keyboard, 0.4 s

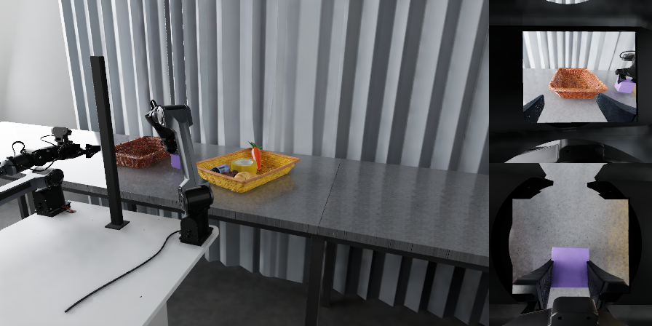R -275 429 1395, 31 85 42, 80 0 -60, 49. L -631 364 1299, 37 9 92, 93 -4 -37, 100. Camera 493, 0 31 95, 100 -1 0

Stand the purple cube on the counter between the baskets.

R> f7 x21
